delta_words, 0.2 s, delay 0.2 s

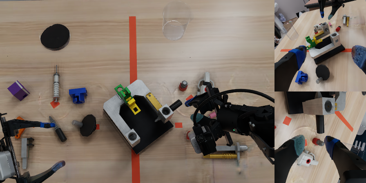R 124 715 183, -60 72 34, -41 -65 65, 32. L -156 619 89, 94 16 30, 25 30 -92, 69. Camera 816, 0 95 30, 100 0 0

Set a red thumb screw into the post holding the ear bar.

R right 4 down 9 near 15 tipnear 10 cw 11 tipright 2 open 7 L right 0 open 1
